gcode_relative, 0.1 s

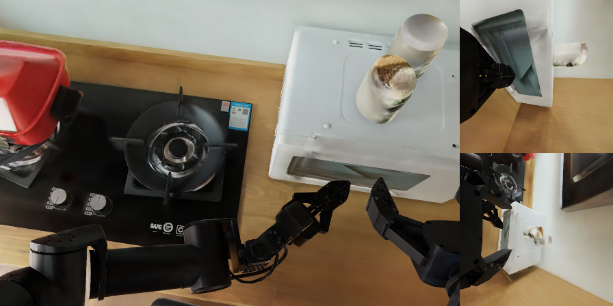R 371 -221 385, 79 14 -60, 16 -99 -1, 103. L 438 -191 107, 76 -63 -18, -64 -77 1, 0. Camera 158 -10 890, 36 8 -93, 23 -97 0

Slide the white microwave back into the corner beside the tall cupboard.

T2 G91 G1 X-12.4 Y-5.5 Z-1.1 A-0.2 B0.1 C-0.8 S0.0
